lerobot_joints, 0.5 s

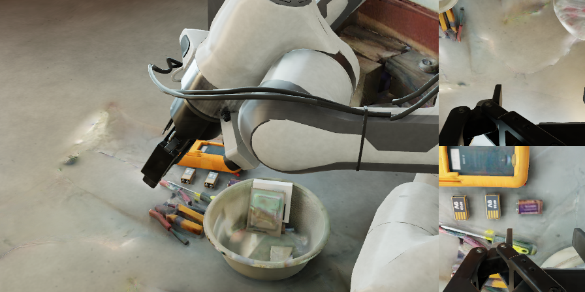R joints 5 -1 12 -143 1 143 -85, 446 -119 140, 0 0 -100, -98 -20 0, 69. L joints 2 -64 9 -160 2 125 5, 346 320 402, 49 -1 -87, -2 100 -3, 87. Camera -38 843 896, 40 -71 -58, -87 -49 0
{"right_j1.pos": 5.4, "right_j2.pos": -0.7, "right_j3.pos": 12.0, "right_j4.pos": -142.7, "right_j5.pos": 0.5, "right_j6.pos": 142.8, "right_j7.pos": -85.4, "right_grip.pos": 79, "left_j1.pos": 2.4, "left_j2.pos": -63.7, "left_j3.pos": 8.7, "left_j4.pos": -159.7, "left_j5.pos": 2.4, "left_j6.pos": 125.2, "left_j7.pos": 5.0, "left_grip.pos": 100}

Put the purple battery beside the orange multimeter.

{"done": true}
